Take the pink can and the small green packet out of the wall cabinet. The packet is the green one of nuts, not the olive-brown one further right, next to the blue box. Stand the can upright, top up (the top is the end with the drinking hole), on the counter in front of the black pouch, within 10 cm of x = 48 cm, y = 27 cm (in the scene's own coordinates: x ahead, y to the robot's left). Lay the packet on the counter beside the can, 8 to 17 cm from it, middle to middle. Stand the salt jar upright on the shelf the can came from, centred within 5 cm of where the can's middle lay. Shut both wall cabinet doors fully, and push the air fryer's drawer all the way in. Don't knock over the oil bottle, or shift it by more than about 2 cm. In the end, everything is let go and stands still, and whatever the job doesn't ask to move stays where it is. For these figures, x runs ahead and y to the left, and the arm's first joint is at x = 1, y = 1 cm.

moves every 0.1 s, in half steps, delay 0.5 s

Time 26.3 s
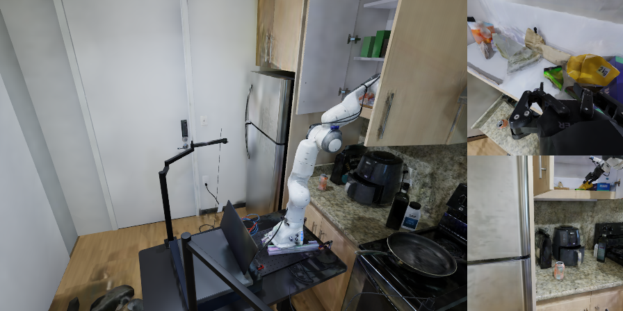C524 R759574595564558551565495425073e621605545

R545524520507506500500
R537512518508504499500
R532506517508506496500
R526500515508506496500
R523496513507506498500
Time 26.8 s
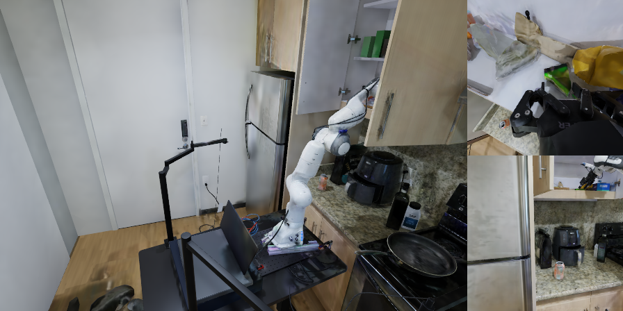C524 R766583602561566544560497420071e632610548

R520494510507504498460
R520492510507504498460
R520492510507504498460
R518492509507504498460
R518492509505504496460
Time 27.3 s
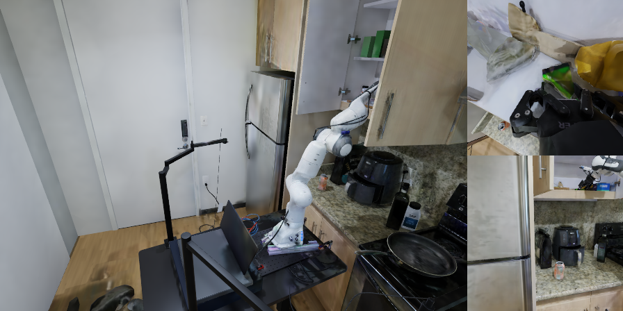C524 R770587603560566544560498420071e634611549

R515494507504504498460
R509494505502502497468
R506494502501500498477
R494484498501500498483e497500510
R486474495501500498483e493496510
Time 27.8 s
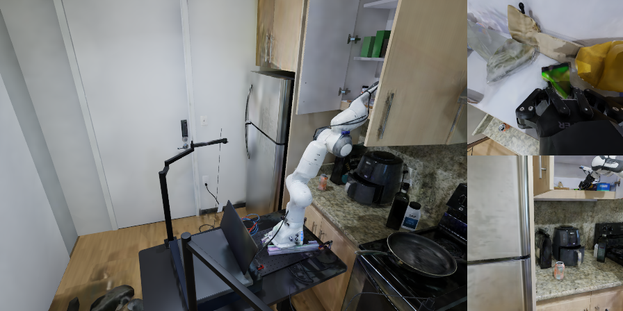C524 R770587604561566544559499419037e635612549

R472460494502498497483
R462450493
R453446486503496500490
R446444481503496500490
R454460485
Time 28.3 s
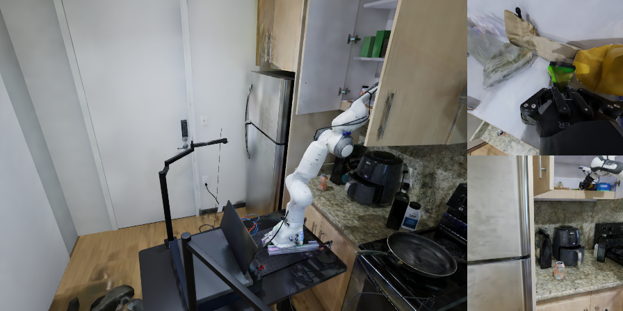C524 R773586604563564543557499418017e636613550

R463480489502496504490
R470496492502496507490
R476504494501496508490
R476506494501496508490
R478504496502496507490
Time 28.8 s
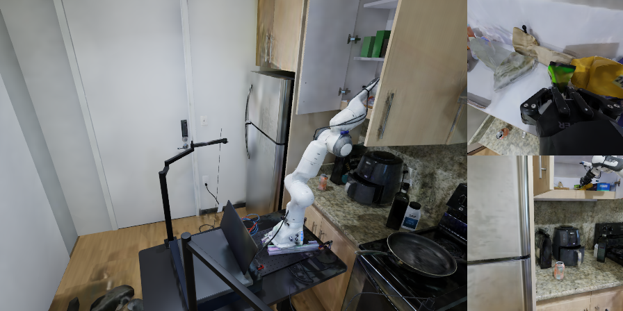C524 R770576603567561543557497418017e636613551

R482502497501496506490
R485502496
R490502497
R496500499
hold
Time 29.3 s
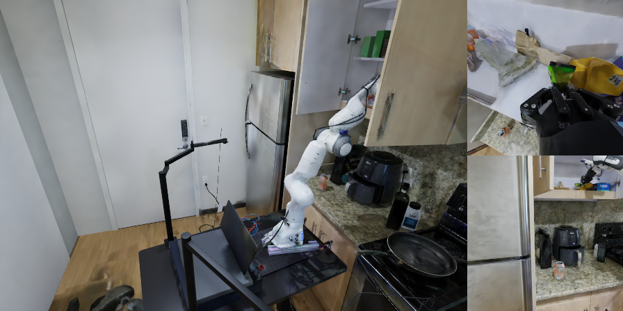C524 R768575602566561544557497418017e635612551

hold
hold
hold
R472492494500490497490
R444484487498482496490
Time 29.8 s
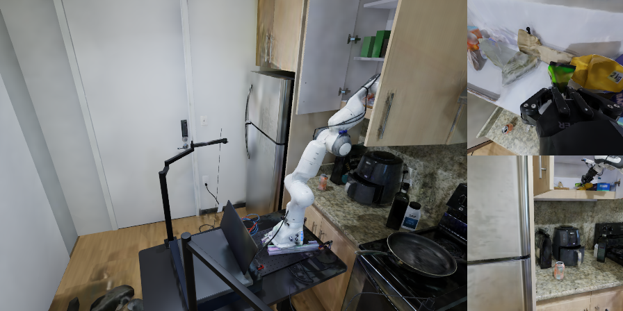C524 R766575602564562545558499418017e635612550

R444484484498484496490
R426490478495482496490
R413502481494478498490
R401512484494474498490
R418516485494480501490
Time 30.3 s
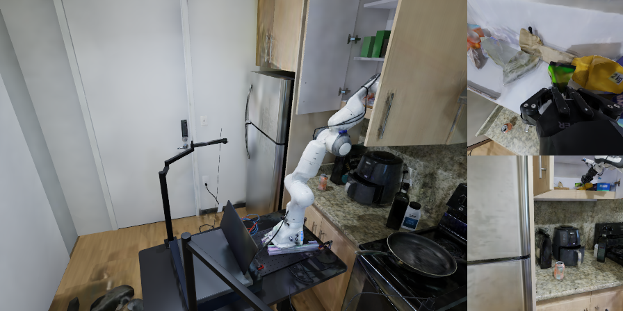C524 R764574602563562547561498420017e633611550

R416528488494480501490
R412540493494480501490
R407550496494476501490
R421546495496482502490
R421554497495482504490
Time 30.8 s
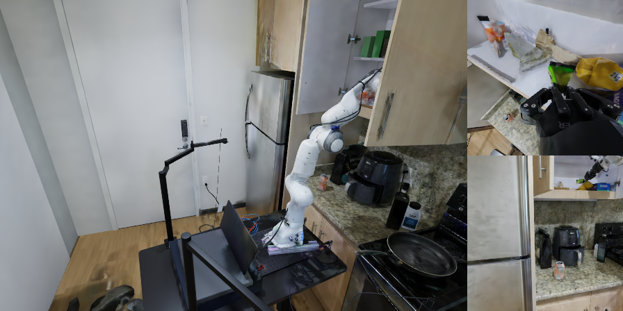C524 R752570601558560555572495430017e622605547

R422564500495482504490
R418574505495480504490
R434562504498484503490
R434568507498484503490
R431574510498484503490
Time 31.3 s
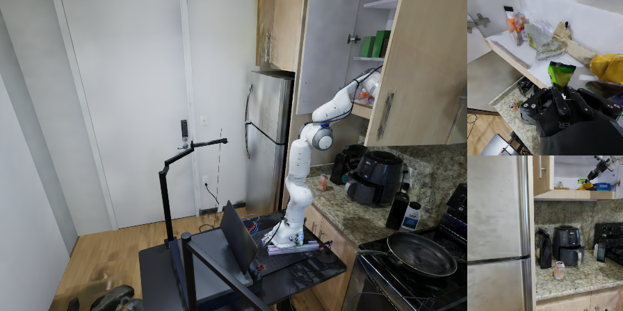C524 R737574600549562562581493442017e607601544

R428584515498482503490
R440570512499486502490
R442574513499488502490
R442578516499488502490
R440586519499486502490
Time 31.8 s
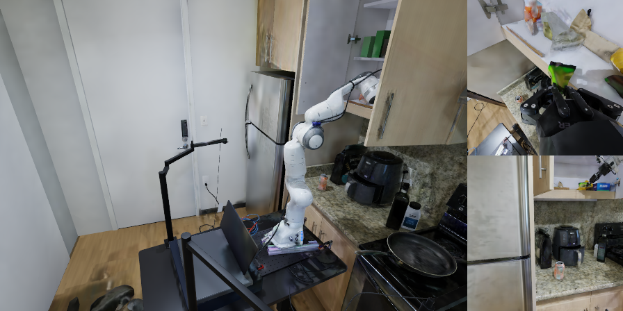C524 R726583602540563566588494452017e596600543

R452572516499490502490
R455574516498490499490
R455578519498490499490
R453586522498488499490
R465572519500492497490
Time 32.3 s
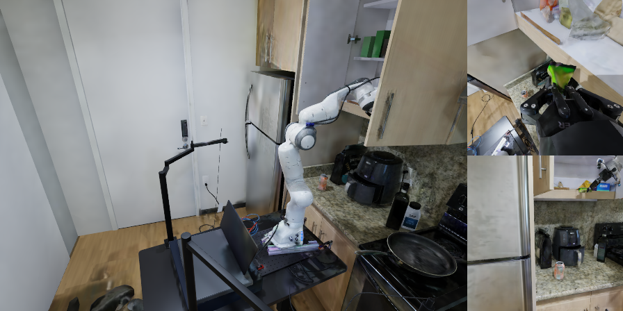C524 R715595604531565570592496462017e586601542

R468574518500494497490
R468578518500494497490
R464588520500492497490
R472572516
R474576518500496497490
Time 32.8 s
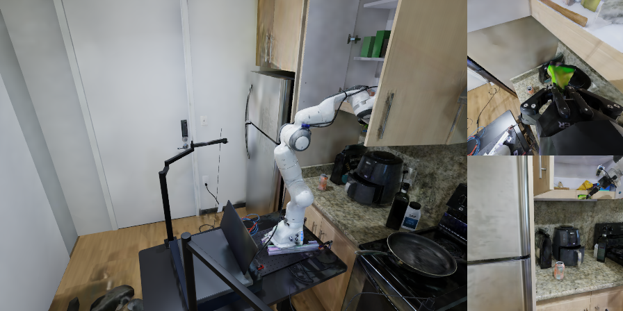C524 R706608607523566572596498472017e578602541

R473580519500496497490
R469588521500494497490
R477574517498496496490
R477576517498496496490
R475580519499496494490
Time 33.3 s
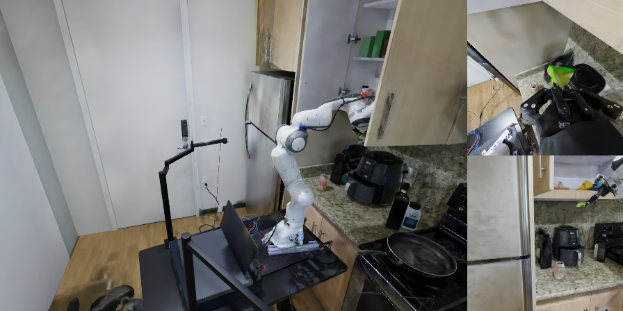C524 R700622610516566573598499479017e573603539

R471590521499494494490
R477576517496496495490
R479580517496496495490
R478582519496496495490
R476592522496496495490
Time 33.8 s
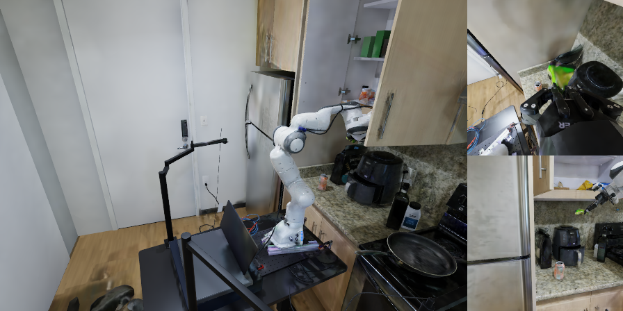C524 R694635613511565575599501486017e570604538

R481576518496498495490
R482580517496498495490
R482582517496496495490
R478592519496496495490
R485578516496498495490
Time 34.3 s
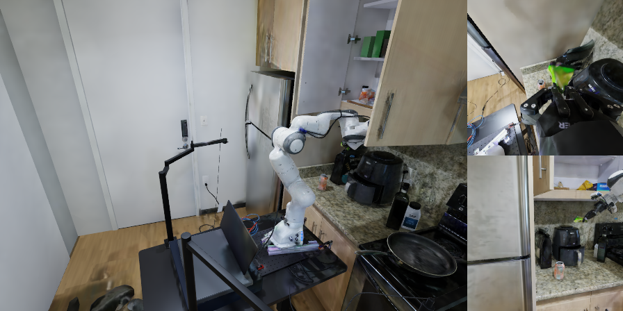C524 R689649617505565576600501492017e569604537

R487582517496498495490
R488586519495496494490
R487598520495494494490
R492584517494496495490
R492588517495496496490
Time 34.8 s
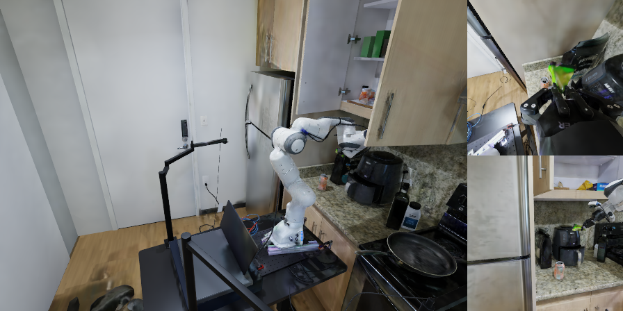C524 R684663620501564577600501497017e569604536

R494590518495496496490
R491600521496496495490
R495586516494496495490
R493590515494496495490
R493592515494496495490
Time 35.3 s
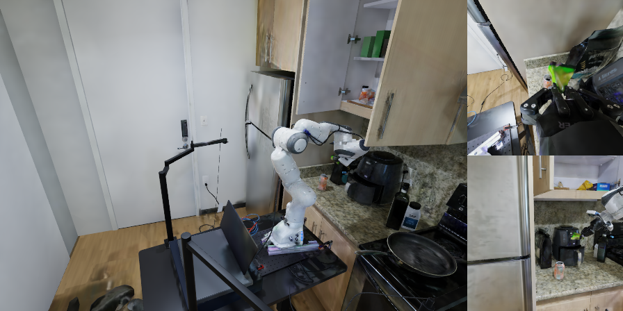C524 R680677622498564577600501502017e571603536

R491602518494496495490
R493588515494496495490
R493592515494496495490
R496594515494496495490
R493604515494496495490
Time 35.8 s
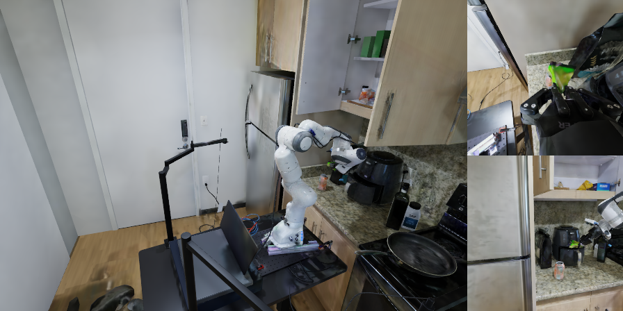C524 R677691625496563578600500505017e577602537

R496590512492496497490
R494594511492496497490
R496598512492496497490
R495606514492496497490
R494592511492498497490
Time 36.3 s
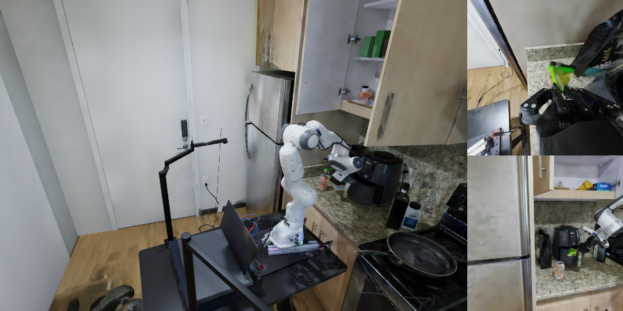C524 R675705628494562578600500508017e586601540

R495596509491498498490
R499598512491500498490
R500602513491500498490
R503606512491500498490
R504608511493498500490
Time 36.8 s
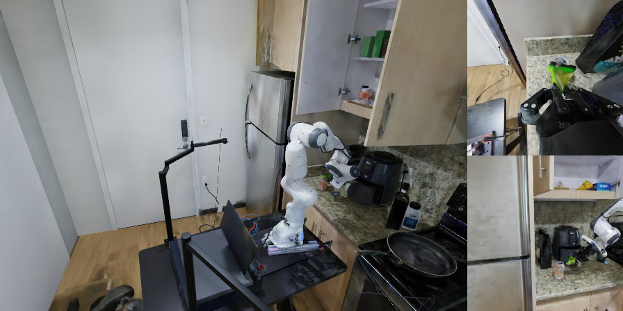C524 R673720630492562578599500510017e597600545

R507596508493498500490
R508586506493498500490
R509568505491498498490
R509554505492498497490
R509538505492498497490
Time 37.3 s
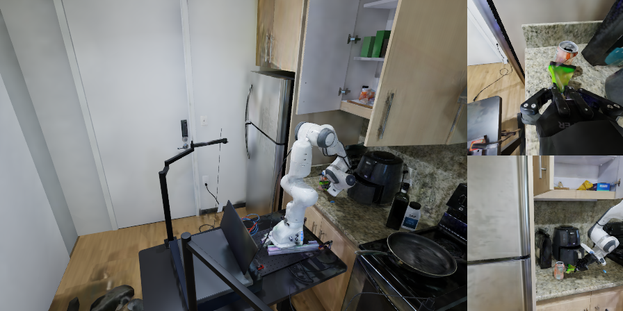C524 R671735631493562578600500509017e609602551

R508526503494498498490
R506518502494498498540
R504514501494500498540
R503512500494500498540
R501512498494498498540
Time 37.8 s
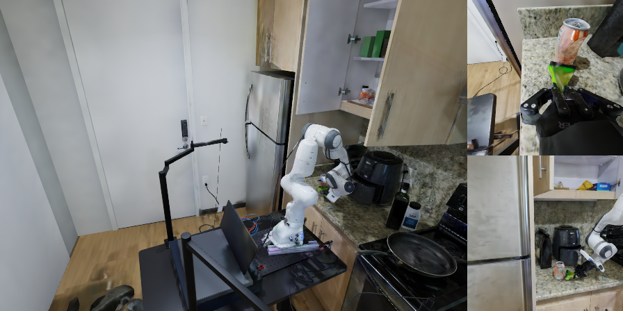C524 R671747631492562578600501510017e620606557

R500512500494498498540
R499510502496498499532
R499498494496498499524
R501484488497500500515
R501466478500500500507
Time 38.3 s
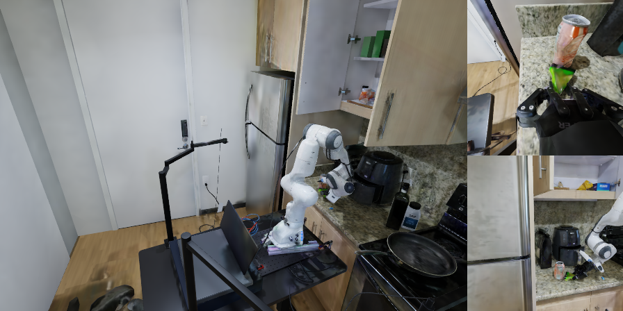C524 R672748632493562578600500509039e621607557

R502450471
R499426459
R492406451
R484396445
R480390444504500505500
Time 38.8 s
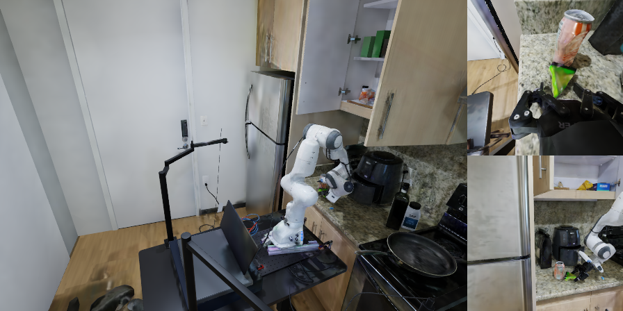C524 R672749632493564576600499510076e621607558

R473414456502500507500
R469442468504500508500
R465466480504498508500
R465482486503496510500
R469486488503496510500
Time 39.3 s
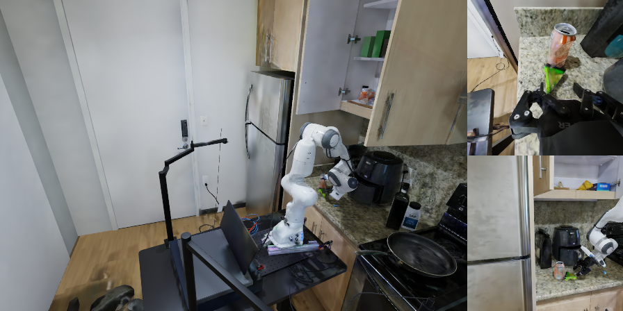C524 R677740626495566575599497510075e614604553

R473484489503498510500
R480484490502500507500
R486486492
R491490495
R496494499
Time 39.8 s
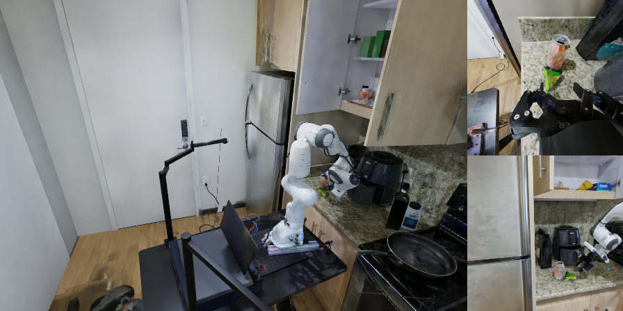C524 R676733623495565575600497509075e605601549

hold
hold
R503504502
R503504502
R503504502
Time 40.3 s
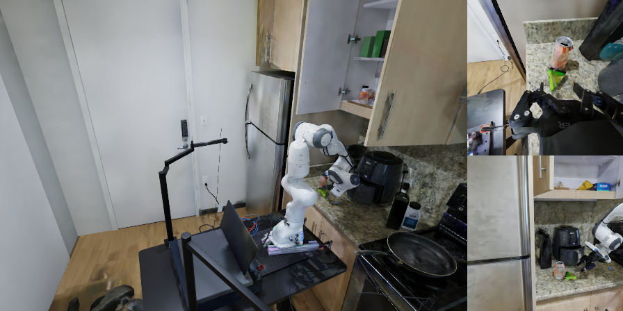C524 R673731622492564576600500510075e603601547

R503504502
R503504502
R503504502
R503504502
R503504502
R503504502
R503504502
R503504502
R503502502
R503502502
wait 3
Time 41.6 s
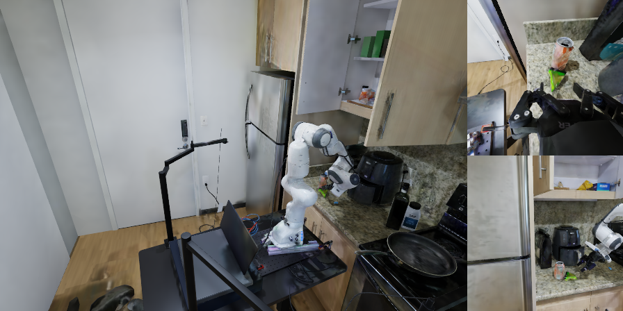C524 R672730621492564576600501509075e602601547

hold
hold
R499522514500502497485
R498546529500504497485
R498568542500508497487
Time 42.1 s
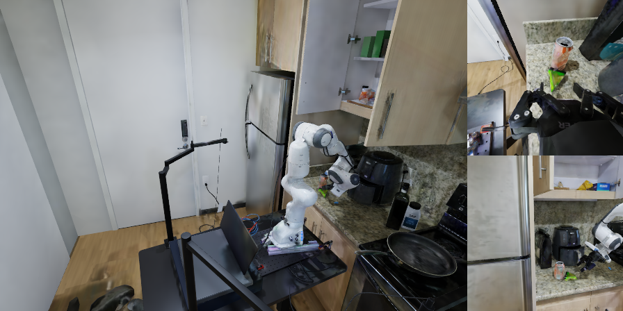C524 R673731622492564576600501509075e603601547

R499584547498510499500
R503582542498508499500
R506576538498506499500
R510562530
R512550524
R511538519
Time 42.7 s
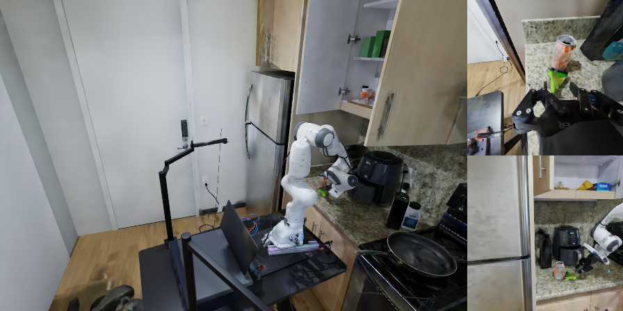C524 R672735625494564577600500508060e607602550

R511530516497504498500
R510520510497504498500
R508512506498504496500
R507508500496504495460
R506504499496504495460
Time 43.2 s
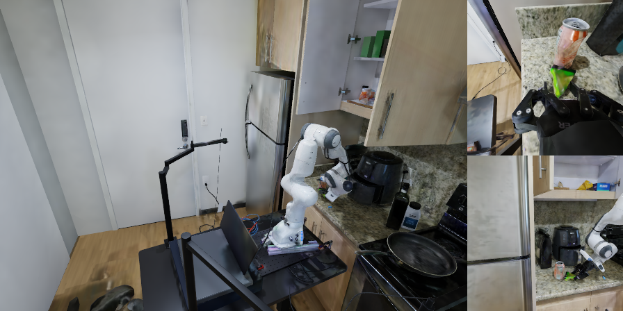C524 R671747632494563577600501507060e618606556

R506504499498504496460
R506502499498504496460
R503502500497502498461
R501502498498502499470
R499492492498502499479
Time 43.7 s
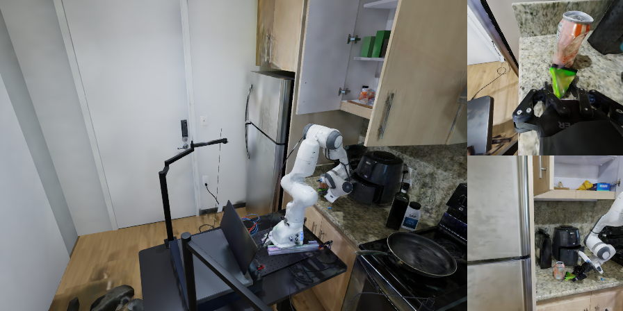C524 R671749633494563577600501506053e622607558

R497482480500500500483
R496478466500500500483
R491474453500500500483
R488480443
R485488441
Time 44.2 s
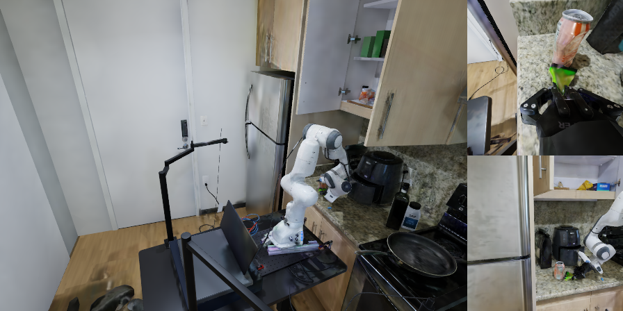C524 R672750633496564577600500505018e622607558

R484494452
R482500464
R482500474503496502490
R481500478503496502490
R481498478503496502540
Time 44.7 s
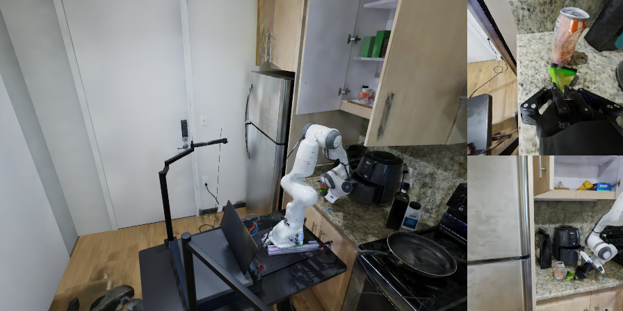C524 R673749629498565576600500503018e620606557

R481498478503496502540
R481498478503496502540
R486494482503496502534
R487492487503496502525
R489492491503496502516
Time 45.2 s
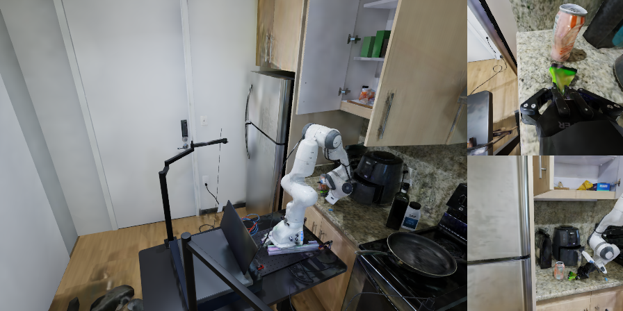C524 R673750627499565576600499503018e620606556

R489480494503496502508
R494466495
R497450490
R499438489
R498418486
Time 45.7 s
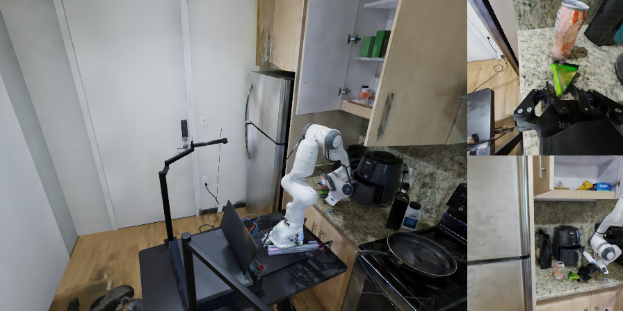C524 R672751624498565576600499503056e620606556

R496404482
R496394479
R494392478
R492418484
R490446490
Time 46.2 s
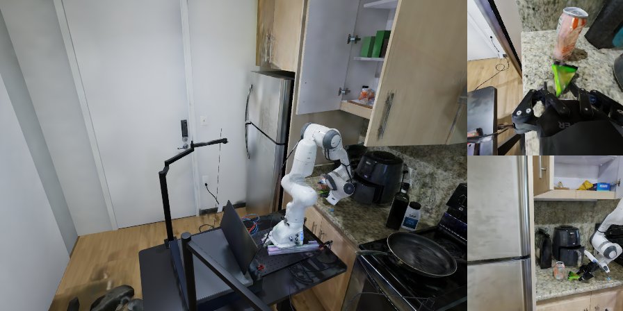C524 R671747623496565576600499506060e616604553

R489472494
R490486497
R496492499
R502494501
R504496501
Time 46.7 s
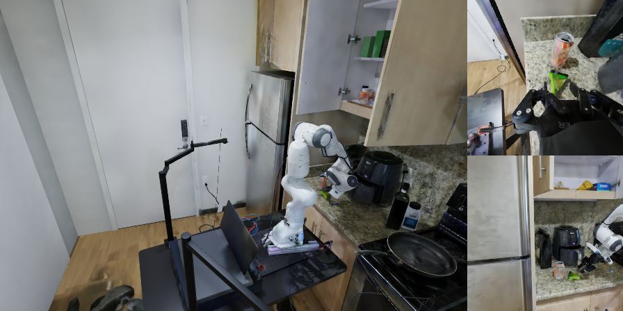C524 R672732620497565576600498506060e602601547

R504498501
R503498502
R503498502
R503498502
R503498502
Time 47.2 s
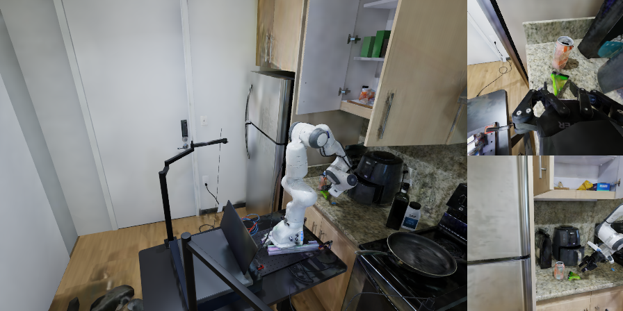C524 R670730619496564576600500505060e597600545

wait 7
R520498493496510499460
R539492485492520501460
R558486477487528500460
R570484471486534499460
R573482468484536498461
R573482468484536498470
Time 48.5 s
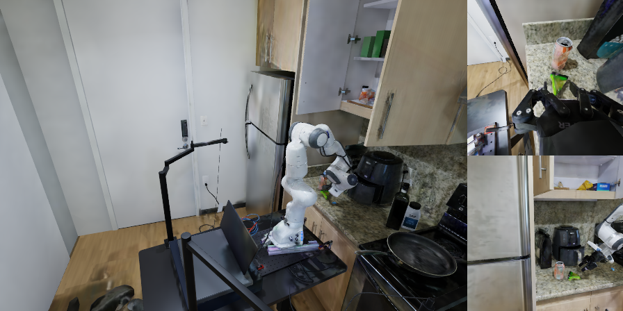C524 R671729619496564577600500505059e597600545

R572484469483536499479
R572486469483536499488
R573490481486530499500
R573494491488522499500
R567502501490514500500
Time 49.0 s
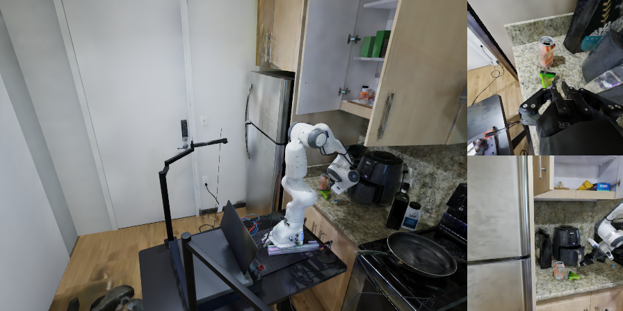C524 R681726615508568573599502488017e596600544

R562512508492508501500
R560520514493506500500
R561524516494504501500
R564526519494504501500
R567526521494504501500
